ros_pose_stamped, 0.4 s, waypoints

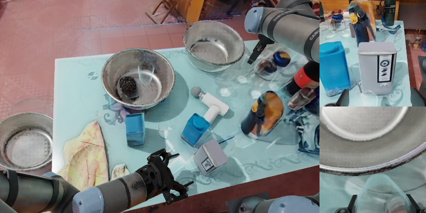R 621 -609 92, 0 0 -100, 68 -74 0, 70. L 193 -161 119, 21 -88 -42, -97 -23 0, 88. Camera 78 4 751, 47 -18 -86, -20 -97 9
right_pose: {position: {x: 0.6208, y: -0.6093, z: 0.0921}, orientation: {x: -0.932, y: -0.363, z: 0.001, w: 0.001}}
right_gripper: {position: 0.0703}
left_pose: {position: {x: 0.1932, y: -0.1607, z: 0.1194}, orientation: {x: 0.660, y: -0.522, z: 0.424, w: 0.333}}
left_gripper: {position: 0.0876}

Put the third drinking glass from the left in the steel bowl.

right_pose: {position: {x: 0.6214, y: -0.6094, z: 0.1089}, orientation: {x: -0.931, y: -0.365, z: 0.001, w: 0.001}}
right_gripper: {position: 0.0298}
left_pose: {position: {x: 0.1934, y: -0.1604, z: 0.1193}, orientation: {x: 0.662, y: -0.520, z: 0.425, w: 0.332}}
